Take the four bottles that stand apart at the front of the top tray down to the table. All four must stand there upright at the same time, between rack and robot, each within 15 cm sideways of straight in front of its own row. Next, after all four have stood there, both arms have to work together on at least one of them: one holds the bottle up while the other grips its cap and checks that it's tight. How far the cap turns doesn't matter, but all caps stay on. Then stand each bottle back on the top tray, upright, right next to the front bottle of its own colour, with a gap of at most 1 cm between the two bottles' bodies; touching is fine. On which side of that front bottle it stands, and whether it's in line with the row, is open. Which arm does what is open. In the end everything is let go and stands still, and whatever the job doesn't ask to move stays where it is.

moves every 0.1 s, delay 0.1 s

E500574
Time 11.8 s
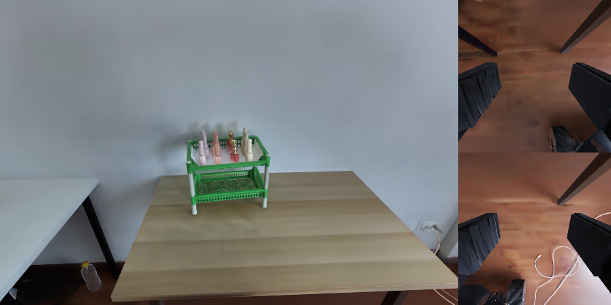C527 R600718323501592539600499499072e602630225 L387720315501590544600500497072e383626215 E500529

R498500500 L503499501 E500574
R498500500 L503499501 E500528
L502499501
L502499501
R495494499503499501500 L508493500502502499500
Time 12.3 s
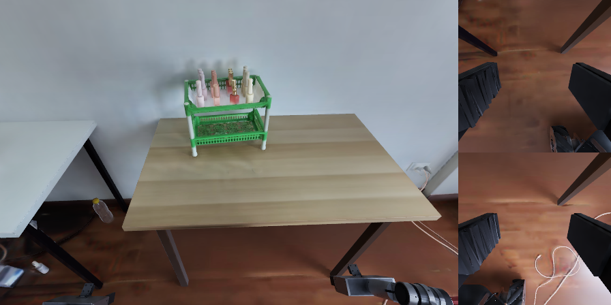C542 R596716316500592539600499501072e600627217 L383718304501590543600500498072e381624203 E500542

R493488497506497501500 L512488499503504499500
R490481492510496501493 L518481498505506499493
R487476489512495502493 L524474498507507499493e489489483
R485472487514494502492 L528471496507508498492e485487483
R485471485515494502493 L530469496508510498493
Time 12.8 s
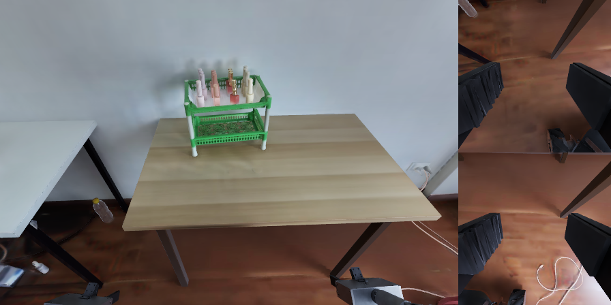C542 R591706314494584555600501508065e603623205 L393708304507586551599498489065e379620198 E500542

R483471485515493502492 L530468496508510498492
R483470486515493502493 L530467496508509498493
R484471487515494502491 L530468496508509498491e487487488
R484470488515494502493 L530468496508510498493e482488491
R482468489515493502493 L531464497509510498493
